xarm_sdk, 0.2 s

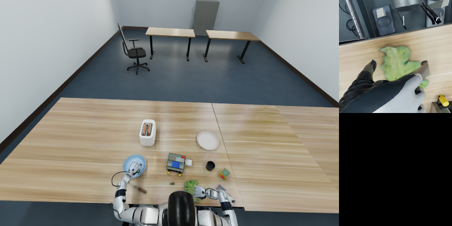R 149 -156 50, 0 5 -100, 15 99 4, 76, tips 16 54 137, 17 149 130, -5 80 89, -20 82 88, -33 86 82. L 305 314 71, 24 10 -96, 88 -44 17, 59, tips -9 64 136, -11 139 131, 7 81 87, 20 83 85, 34 87 79. Camera -50 65 1147, 68 1 -74, 6 -100 3
right.set_servo_cartesian([148.9, -156.1, 50.3, 177.4, -0.5, 171.6])
right.set_gripper_position(703)
right.move_thumb(15.8, 53.6, 137.4)
right.move_index(17.5, 149.0, 130.0)
right.move_middle(-5.3, 79.5, 89.2)
right.move_ring(-19.7, 81.9, 87.7)
right.move_little(-33.4, 85.6, 81.9)
left.set_servo_cartesian([305.3, 313.5, 70.9, 169.8, -11.5, 65.2])
left.set_gripper_position(536)
left.move_thumb(-9.2, 63.7, 135.7)
left.move_index(-11.5, 139.0, 131.4)
left.move_middle(6.8, 81.0, 87.0)
left.move_ring(20.2, 82.7, 84.8)
left.move_little(34.1, 87.2, 78.7)

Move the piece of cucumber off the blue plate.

right.set_servo_cartesian([148.7, -153.2, 29.9, 181.4, -0.4, 171.6])
right.set_gripper_position(685)
left.set_servo_cartesian([305.2, 316.6, 51.8, 170.0, -11.7, 65.0])
left.set_gripper_position(517)
left.move_thumb(-9.3, 63.6, 135.7)
